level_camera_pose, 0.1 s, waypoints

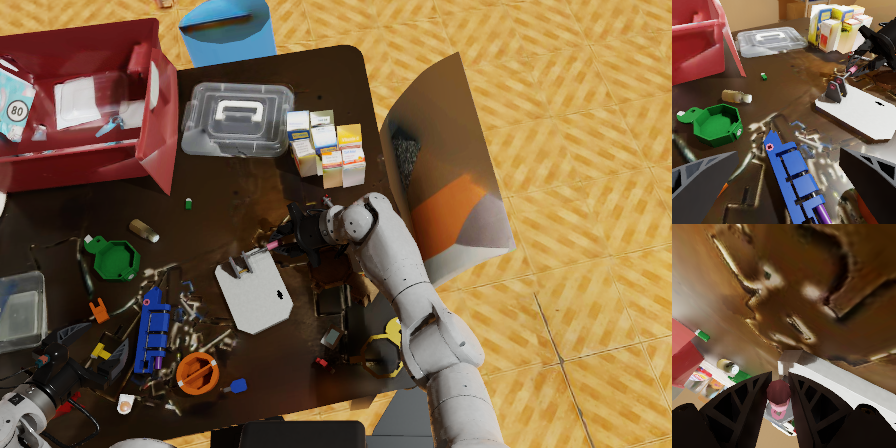R -155 1143 421, -79 62 1, 37 49 -79, 14. L -451 1017 191, 32 58 75, 93 -2 -38, 90. Camera 1194, -1 92 38, 100 1 0
R461786355421562501537549421014 L387754298532558575593498462090

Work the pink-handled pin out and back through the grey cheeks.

R462785356421562502537550422000
